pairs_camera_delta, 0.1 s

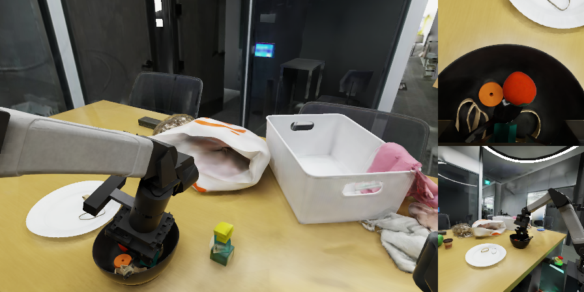R -137 224 541, -38 71 59, 29 -52 81, 42. Camera 483, 1 -89 -46

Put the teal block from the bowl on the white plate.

position x=-2 y=+6 z=-1 rotation rx=-0.4 ry=+0.7 rz=+0.6 grip=-1
